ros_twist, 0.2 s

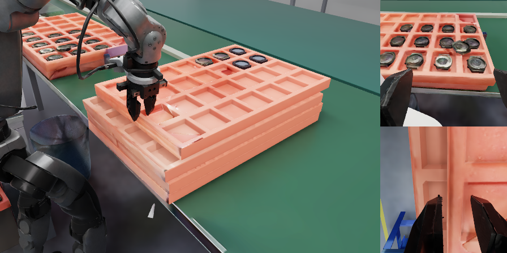R 55 -404 115, 7 19 -98, 95 -32 1, 26. L 164 216 164, 93 -24 -27, -25 -97 -1, 80. Camera -396 -799 460, 72 44 -53, 53 -85 1

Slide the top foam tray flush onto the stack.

right_twist: {linear: {x: 0.000, y: 0.000, z: -0.004}, angular: {x: 0.00, y: 0.00, z: 0.00}}
right_gripper: {position: 0.027}
left_twist: {linear: {x: 0.000, y: 0.000, z: 0.000}, angular: {x: 0.00, y: 0.00, z: 0.00}}
left_gripper: {position: 0.080}
